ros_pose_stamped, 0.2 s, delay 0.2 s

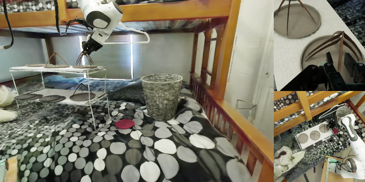R 423 -540 548, 75 26 -60, 29 -96 -5, 27. Camera -498 -238 587, 77 -56 -31, -60 -80 -2
pose: {position: {x: 0.4230, y: -0.5404, z: 0.5478}, orientation: {x: -0.887, y: -0.119, z: -0.436, w: 0.089}}
gripper: {position: 0.0269}

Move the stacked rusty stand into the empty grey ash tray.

pose: {position: {x: 0.4279, y: -0.5442, z: 0.5434}, orientation: {x: -0.887, y: -0.118, z: -0.437, w: 0.092}}
gripper: {position: 0.0265}
